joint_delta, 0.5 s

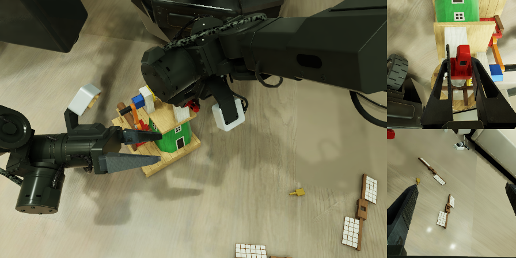R joints 35 109 -95 13 57 -132, 302 38 249, -28 96 2, 78 21 59, 94. L joints -63 94 -46 -11 40 -82, 169 62 226, -19 -24 -95, 77 -64 1, 20. Camera 516 163 642, -56 -14 -82, -25 97 0

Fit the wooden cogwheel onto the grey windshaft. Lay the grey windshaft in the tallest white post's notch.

R500500500500500500501 L518507500488486513480
